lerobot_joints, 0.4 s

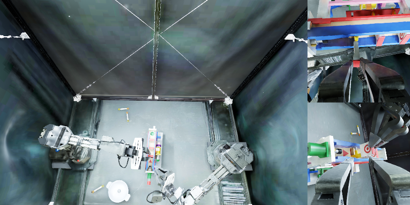R joints 39 14 0 111 -84 -139, -116 -15 266, 70 61 -37, 55 -13 83, 22. L joints -10 -4 6 10 57 172, -48 21 263, 5 -53 -85, 99 -7 10, 10. Camera -219 19 1244, 45 -2 -89, 1 -100 2
{"right_j1.pos": 39.0, "right_j2.pos": 13.9, "right_j3.pos": 0.3, "right_j4.pos": 110.6, "right_j5.pos": -83.6, "right_j6.pos": -139.1, "right_grip.pos": 35, "left_j1.pos": -9.9, "left_j2.pos": -4.4, "left_j3.pos": 6.3, "left_j4.pos": 9.9, "left_j5.pos": 57.4, "left_j6.pos": 171.7, "left_grip.pos": 15}

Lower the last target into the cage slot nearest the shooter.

{"right_j1.pos": 39.2, "right_j2.pos": 13.0, "right_j3.pos": 0.1, "right_j4.pos": 110.2, "right_j5.pos": -83.7, "right_j6.pos": -138.6, "right_grip.pos": 34, "left_j1.pos": -9.7, "left_j2.pos": -4.1, "left_j3.pos": 7.3, "left_j4.pos": 9.6, "left_j5.pos": 56.2, "left_j6.pos": 171.8, "left_grip.pos": 0}
